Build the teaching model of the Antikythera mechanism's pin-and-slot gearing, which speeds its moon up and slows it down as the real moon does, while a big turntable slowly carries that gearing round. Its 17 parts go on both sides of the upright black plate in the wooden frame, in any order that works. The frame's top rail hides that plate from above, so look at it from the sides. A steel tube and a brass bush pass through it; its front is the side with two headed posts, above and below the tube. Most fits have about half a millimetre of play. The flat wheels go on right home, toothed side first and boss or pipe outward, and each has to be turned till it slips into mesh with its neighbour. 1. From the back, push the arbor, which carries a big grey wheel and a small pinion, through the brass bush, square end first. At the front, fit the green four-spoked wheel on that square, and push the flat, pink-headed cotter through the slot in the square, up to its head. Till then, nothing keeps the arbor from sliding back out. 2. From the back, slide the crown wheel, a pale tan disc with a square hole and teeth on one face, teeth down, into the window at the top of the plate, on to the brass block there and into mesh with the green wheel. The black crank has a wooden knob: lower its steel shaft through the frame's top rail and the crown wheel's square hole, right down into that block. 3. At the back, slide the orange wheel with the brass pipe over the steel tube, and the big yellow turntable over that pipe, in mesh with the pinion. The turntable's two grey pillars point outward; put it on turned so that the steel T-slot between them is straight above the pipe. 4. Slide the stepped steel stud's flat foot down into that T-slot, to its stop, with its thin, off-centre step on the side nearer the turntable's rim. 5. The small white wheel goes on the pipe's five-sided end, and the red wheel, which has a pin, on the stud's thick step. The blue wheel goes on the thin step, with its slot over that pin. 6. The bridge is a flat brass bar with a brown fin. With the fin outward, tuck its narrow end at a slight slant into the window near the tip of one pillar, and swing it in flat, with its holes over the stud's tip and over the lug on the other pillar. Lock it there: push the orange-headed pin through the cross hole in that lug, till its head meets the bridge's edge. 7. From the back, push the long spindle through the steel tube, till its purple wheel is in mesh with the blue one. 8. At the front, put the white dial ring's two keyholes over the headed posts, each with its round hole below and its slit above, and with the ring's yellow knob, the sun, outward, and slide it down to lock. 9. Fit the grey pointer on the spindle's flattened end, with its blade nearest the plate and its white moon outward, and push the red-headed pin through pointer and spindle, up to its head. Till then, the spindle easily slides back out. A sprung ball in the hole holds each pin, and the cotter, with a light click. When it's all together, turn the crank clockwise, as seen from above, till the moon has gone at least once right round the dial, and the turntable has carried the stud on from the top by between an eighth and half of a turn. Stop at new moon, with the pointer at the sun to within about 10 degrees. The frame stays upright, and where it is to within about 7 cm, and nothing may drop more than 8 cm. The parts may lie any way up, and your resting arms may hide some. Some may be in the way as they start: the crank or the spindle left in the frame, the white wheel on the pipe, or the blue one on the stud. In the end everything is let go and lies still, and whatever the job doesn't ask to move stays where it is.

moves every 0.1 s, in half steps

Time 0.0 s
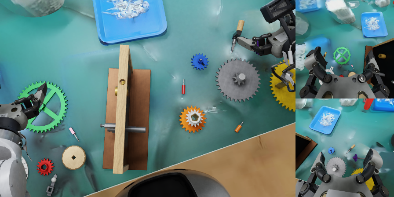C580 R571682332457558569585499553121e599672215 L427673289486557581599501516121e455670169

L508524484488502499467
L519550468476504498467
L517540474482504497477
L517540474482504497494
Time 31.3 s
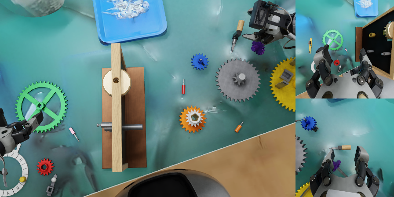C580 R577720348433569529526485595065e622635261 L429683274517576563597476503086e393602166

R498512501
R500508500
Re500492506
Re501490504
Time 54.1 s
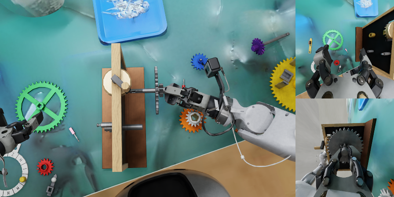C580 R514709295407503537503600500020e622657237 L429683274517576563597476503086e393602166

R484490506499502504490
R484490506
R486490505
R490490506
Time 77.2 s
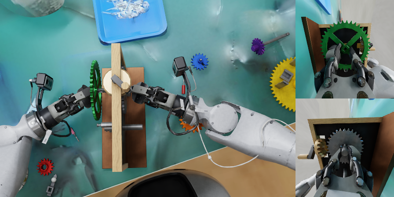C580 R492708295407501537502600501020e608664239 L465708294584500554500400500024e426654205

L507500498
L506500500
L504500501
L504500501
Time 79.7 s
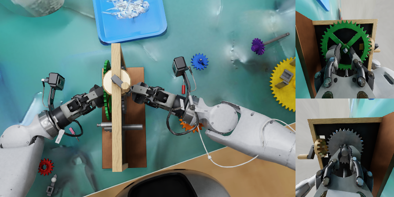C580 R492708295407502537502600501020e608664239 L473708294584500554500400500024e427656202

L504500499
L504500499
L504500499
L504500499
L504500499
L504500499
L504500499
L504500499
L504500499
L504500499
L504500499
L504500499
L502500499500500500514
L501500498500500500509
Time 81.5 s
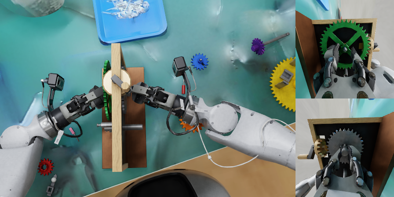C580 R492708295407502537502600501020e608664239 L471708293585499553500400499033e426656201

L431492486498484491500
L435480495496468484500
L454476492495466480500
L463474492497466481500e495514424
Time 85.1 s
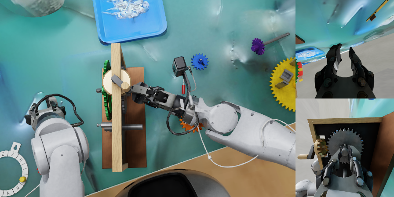C580 R492708295407502537502600501020e608664239 L430707283457578546410470467021e460671177

L494520490478482474500
L497520489476482473500e532498560
L498516491479482476500e538494560
L503516490483484479500
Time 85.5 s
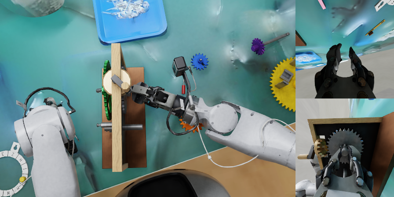C580 R492708295407502537502600501020e608664239 L430711281468591527410480461021e466670188

L500514492484488483500
L502512494487492486500
L507510498493492488500
L501504498497496495500
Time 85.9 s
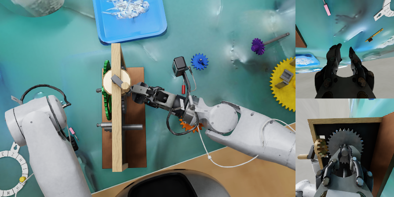C580 R492708295407502537502600501020e608664239 L431713280474595519411484457021e475668195

hold
hold
hold
L509504504506512491500
L522508512510524484500
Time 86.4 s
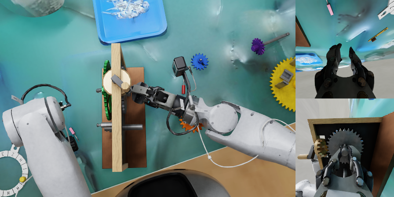C580 R492708295407502537502600501020e608664239 L433714281480595523408489463021e475668195

L522510510511526480500
L523512508510528478500
L522516504506526477500e463508490
L523520500503524474500e456506495
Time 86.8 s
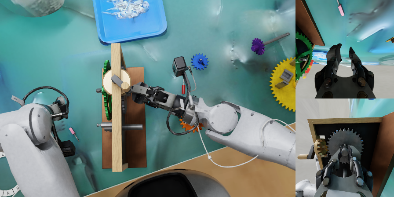C580 R492708295407502537502600501020e608664239 L439716283502595531402508482021e469668193

L524528488491518473500
L524530481482512473500
L507542458469508484500e316468485
L500542459466496489500
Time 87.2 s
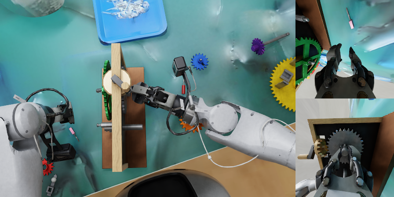C580 R492708295407502537502600501020e608664239 L445722279522596518405525484021e441666190

L499530471468486496500
L499526473468482502500e427458533
L494522474469480506500e435456535
L490518477471480509500
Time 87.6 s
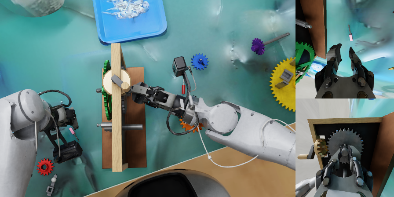C580 R492708295407502537502600501020e608664239 L446727274522598500409520465021e428658195

L491510487483488508500
L492508490486490507500
L493512486482486506500e476474527
L491510487481486508500
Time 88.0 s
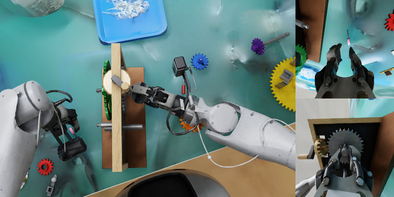C580 R492708295407502537502600501020e608664239 L445729272519598490412512454021e424654201

L489506493490492506500
L494506490490490506500
L493508486486486507500e487478526
L493510486481486508500e487472534
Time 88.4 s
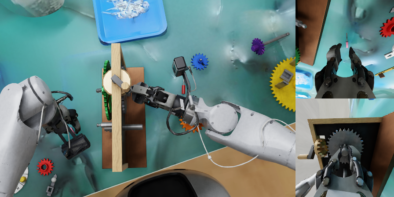C580 R492708295407502537502600501020e608664239 L445730270517597482416504445021e422651205

L487506493490492508500
L492502500
hold
hold
L497502497
L497502497
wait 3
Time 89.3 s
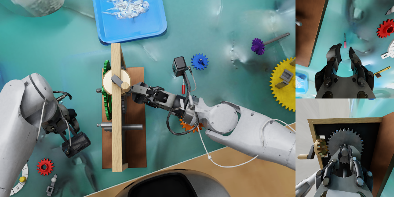C580 R492708295407502537502600501020e608664239 L444731269515597480417501444021e422649207

hold
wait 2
L500512500495498497500
L500520500489498493500
L501520502489500493500
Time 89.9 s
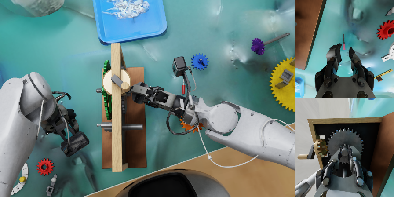C580 R492708295407502537502600501020e608664239 L443733269517595476418500443021e423649209

L503510503495500497500e502486525
L504508501495500497500e500484523
L496510501494500498500
L497514503493500496500
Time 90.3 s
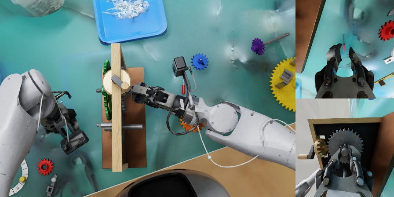C580 R492708295407502537502600501020e608664239 L444736269520594472418500443021e424647213

L503514503493500494500
L503508503495500497500
L503504503
L503502503499500498500
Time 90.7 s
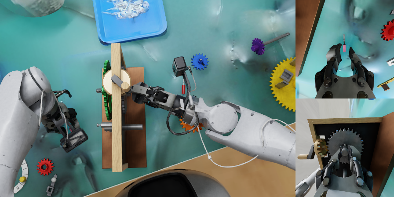C580 R492708295407502537502600501020e608664239 L444738269522593469418500443021e427647216

L504502501499500498479
L503500503498500499479
L503498503500500500489
L503498503500500500493
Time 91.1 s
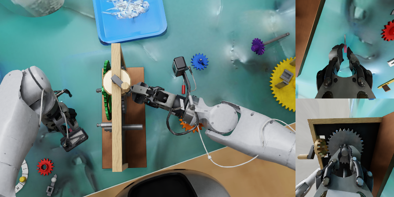C580 R492708295407502537502600501020e608664239 L444738269522592468418500443008e427647217

L502500501500500500493
L500500500500500500493
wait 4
L499476502513502507493
L499452502525502515493
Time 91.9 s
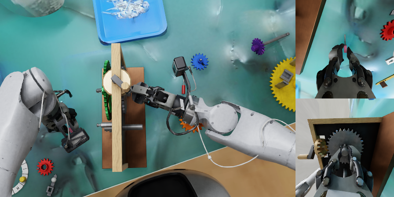C580 R492708295407502537502600501020e608664239 L444735269518595474418500442008e424647213

L505450497531512514493
L508462494532520511493
L509470490531522508493
L507472489530522510493
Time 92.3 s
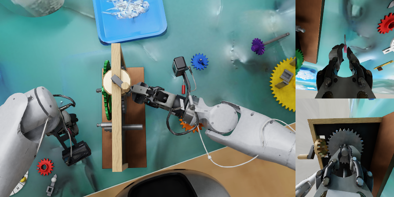C580 R492708295407502537502600501020e608664239 L445727269508600494411505454008e415647200

L509474490530522510493
L511474490531524508493
L509476490529524508493
L509476490529524508493
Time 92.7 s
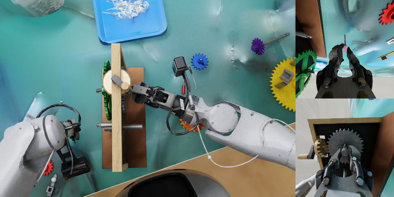C580 R492708295407502537502600501020e608664239 L447722268502599516405507471008e410645188

L511478488529524508493
L509478488529524508493
L509478488529524508493
L509478488529524508493
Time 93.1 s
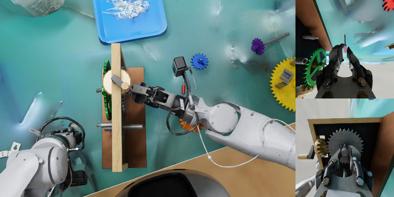C580 R492708295407502537502600501020e608664239 L449717266501593537401506489008e406642178

L512478487527526507493
L511478488527526507493
L511478488527526507493e489478454
L514478487525526507493e491476456
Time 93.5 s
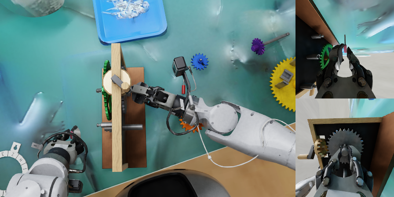C580 R492708295407502537502600501020e608664239 L451712265506583555400500509008e403637169

L513474491525524507493
L514472495525526507493
L518470496524530504493
L519468499522530504493
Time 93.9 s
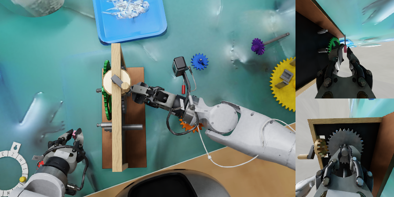C580 R492708295407502537502600501020e608664239 L455705265515572568404494529008e400630164

L521462506519532505493
L528456511518534503493
L530448527512536501493
L532442535504536499493
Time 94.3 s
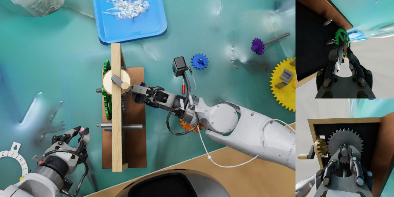C580 R492708295407502537502600501020e608664239 L462697267533566568415490552008e398626164

L524446542508536500493
L517458539514536502493
L510476532518532501493
L507482527520532501493
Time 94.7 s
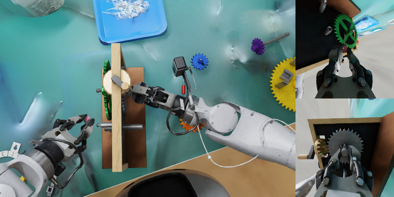C580 R492708295407502537502600501020e608664239 L466689273550560563431483571008e397625168

L503494519520532501493
L504496518522530502493
L503504513522528502493
L501504513523530500493
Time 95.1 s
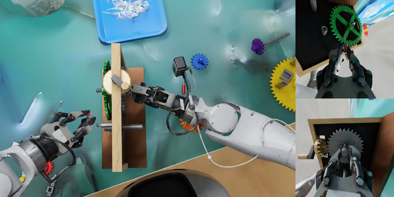C580 R492708295407502537502600501020e608664239 L468689275564550559449470581008e398628171

L499508512523530500493
L497508512524528502493e512530516
L499510510524528502493e514530518
L497510512525526500493
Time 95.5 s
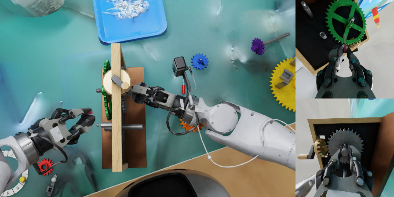C580 R492708295407502537502600501020e608664239 L468690277576541551468455583008e400633174

L497512512525526500493
L499512510525528500493
L501512511525528500493
L501512513525528500493
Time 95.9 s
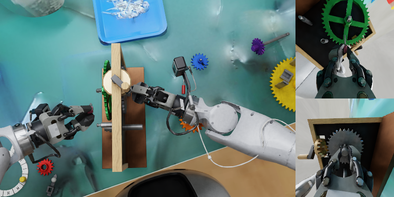C580 R492708295407502537502600501020e608664239 L468692278585532541485440578008e403637182

L504514516525528500493
L506516518527528501493
L510514517516518502493
L510512515504506501493
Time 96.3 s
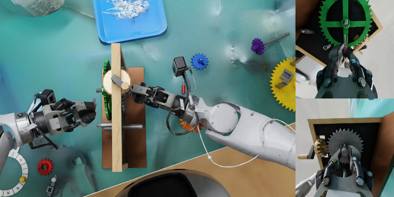C580 R492708295407502537502600501020e608664239 L469695280591528532497429571008e407641191

L512506511
L512508509
L512506509502502501493
L512508509
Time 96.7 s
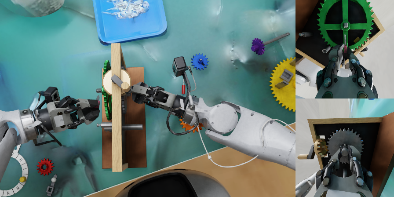C580 R492708295407502537502600501020e608664239 L471697282591528531498429570008e408642193

L510506509
L505504505
hold
hold
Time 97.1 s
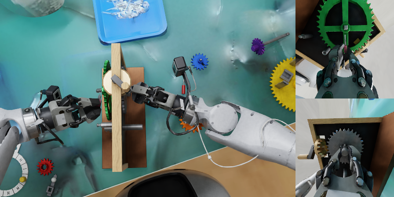C580 R492708295407502537502600501020e608664239 L472697283591527531498429570008e409643194

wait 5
L502498501
L504498501
hold
hold
L501504504
L500508508
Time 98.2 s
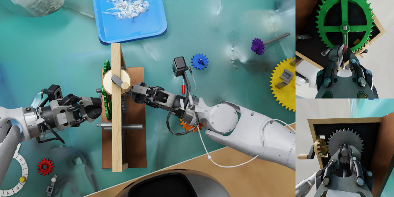C580 R492708295407502537502600501020e608664239 L472698283591527531498429570008e409643195

L498506506
L498504506
L500506506
L500506506
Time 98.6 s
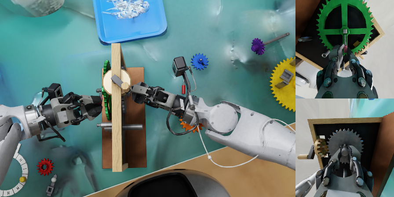C580 R492708295407502537502600501020e608664239 L472699285591527531498429570008e411644196

L498506506
L500506506
L500508508
L501504504
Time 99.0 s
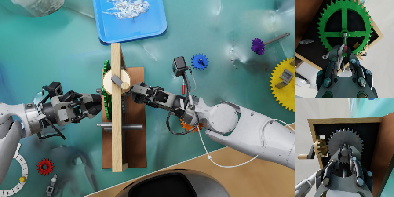C580 R492708295407502537502600501020e608664239 L472700286591528531498429570008e412644198

hold
hold
hold
L503502503502496494493
L504506507501492488493
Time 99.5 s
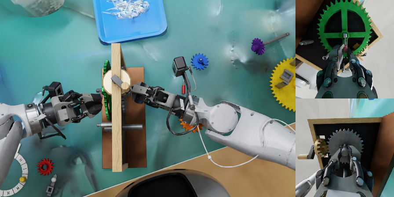C580 R492708295407502537502600501020e608664239 L472701286591525533495428570008e412645198

L504508509500494492493
L506508508
L504506507
L504506507
